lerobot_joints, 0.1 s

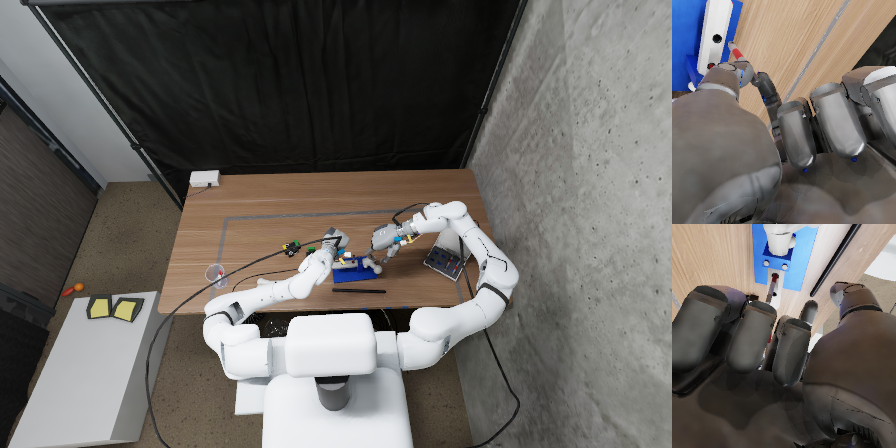R joints 12 -68 -76 -86 -16 69 23, 413 -176 189, -14 4 -99, -46 -89 3, 18, tips -59 -150 230, -56 -175 231, -30 -144 134, -9 -147 131, 10 -154 123. L joints 19 36 67 -138 81 31 -73, 450 -25 200, 19 20 -96, 96 -24 14, 5, tips -55 160 218, -55 175 221, -30 153 127, -9 155 123, 10 161 115. Camera -190 -2 1392, 54 -2 -84, -5 -100 -1
{"right_j1.pos": 12.1, "right_j2.pos": -68.1, "right_j3.pos": -75.6, "right_j4.pos": -85.9, "right_j5.pos": -16.4, "right_j6.pos": 69.4, "right_j7.pos": 23.1, "right_grip.pos": 19, "right_thumb_x.pos": -59.1, "right_thumb_y.pos": -149.5, "right_thumb_z.pos": 230.2, "right_index_x.pos": -56.5, "right_index_y.pos": -175.0, "right_index_z.pos": 230.8, "right_middle_x.pos": -29.8, "right_middle_y.pos": -144.2, "right_middle_z.pos": 134.0, "right_ring_x.pos": -9.2, "right_ring_y.pos": -147.1, "right_ring_z.pos": 130.7, "right_little_x.pos": 9.9, "right_little_y.pos": -153.6, "right_little_z.pos": 122.5, "left_j1.pos": 18.8, "left_j2.pos": 36.5, "left_j3.pos": 66.9, "left_j4.pos": -137.6, "left_j5.pos": 80.9, "left_j6.pos": 31.3, "left_j7.pos": -73.2, "left_grip.pos": 5, "left_thumb_x.pos": -54.9, "left_thumb_y.pos": 160.4, "left_thumb_z.pos": 218.5, "left_index_x.pos": -55.4, "left_index_y.pos": 174.6, "left_index_z.pos": 220.8, "left_middle_x.pos": -29.9, "left_middle_y.pos": 153.2, "left_middle_z.pos": 127.3, "left_ring_x.pos": -9.0, "left_ring_y.pos": 154.6, "left_ring_z.pos": 123.4, "left_little_x.pos": 10.3, "left_little_y.pos": 160.6, "left_little_z.pos": 115.2}

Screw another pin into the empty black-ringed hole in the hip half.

{"right_j1.pos": 8.7, "right_j2.pos": -72.7, "right_j3.pos": -70.8, "right_j4.pos": -87.5, "right_j5.pos": -25.8, "right_j6.pos": 71.3, "right_j7.pos": 15.4, "right_grip.pos": 18, "right_thumb_x.pos": -59.1, "right_thumb_y.pos": -149.5, "right_thumb_z.pos": 230.2, "right_index_x.pos": -56.3, "right_index_y.pos": -174.4, "right_index_z.pos": 230.6, "right_middle_x.pos": -29.8, "right_middle_y.pos": -144.2, "right_middle_z.pos": 134.0, "right_ring_x.pos": -9.2, "right_ring_y.pos": -147.1, "right_ring_z.pos": 130.7, "right_little_x.pos": 9.9, "right_little_y.pos": -153.6, "right_little_z.pos": 122.5, "left_j1.pos": 17.2, "left_j2.pos": 33.4, "left_j3.pos": 66.9, "left_j4.pos": -132.8, "left_j5.pos": 77.8, "left_j6.pos": 30.3, "left_j7.pos": -73.6, "left_grip.pos": 0, "left_thumb_x.pos": -55.0, "left_thumb_y.pos": 160.1, "left_thumb_z.pos": 218.6, "left_index_x.pos": -55.4, "left_index_y.pos": 174.6, "left_index_z.pos": 220.8, "left_middle_x.pos": -29.9, "left_middle_y.pos": 153.3, "left_middle_z.pos": 127.3, "left_ring_x.pos": -9.0, "left_ring_y.pos": 154.6, "left_ring_z.pos": 123.4, "left_little_x.pos": 10.3, "left_little_y.pos": 160.6, "left_little_z.pos": 115.2}
